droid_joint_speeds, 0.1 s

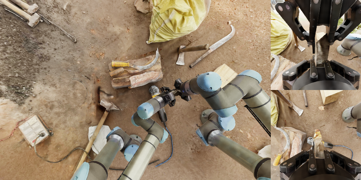R joints 110 -108 107 -92 -84 -80, 297 -55 311, -1 11 -99, -98 -18 -1, 29. L joints 31 -104 138 -172 -106 -165, 298 -48 252, 13 -76 -64, -99 -17 0, 29. Camera 312 210 1115, 9 -3 -100, -32 -95 0

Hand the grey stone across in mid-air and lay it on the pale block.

[0.00, 0.01, -0.01, 0.00, -0.01, 0.01, 1.00, 0.00, 0.00, -0.01, 0.01, 0.00, 0.00, 1.00]
